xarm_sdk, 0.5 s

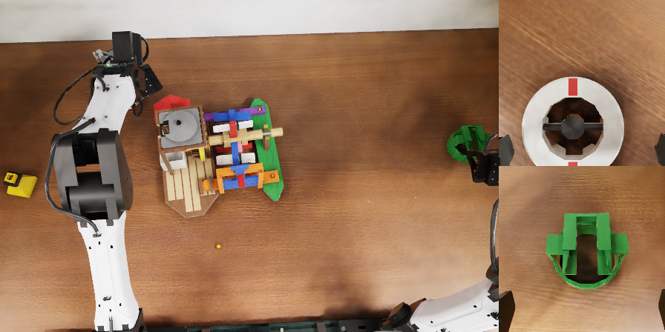R 355 -508 96, 70 3 -71, 3 -100 -1, 91. L 579 301 36, 42 26 -87, 53 -85 0, 93. Camera 19 32 914, 37 -2 -93, -4 -100 0
right.set_servo_cartesian([355.1, -508.0, 95.9, -179.1, -44.5, 0.9])
right.set_gripper_position(809)
left.set_servo_cartesian([579.1, 301.3, 35.6, 179.9, -30.0, 32.2])
left.set_gripper_position(830)

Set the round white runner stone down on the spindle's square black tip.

right.set_servo_cartesian([355.2, -507.5, 94.1, -178.8, -44.3, 0.7])
right.set_gripper_position(815)
left.set_servo_cartesian([580.1, 306.3, 31.5, 179.7, -29.7, 32.8])
left.set_gripper_position(839)
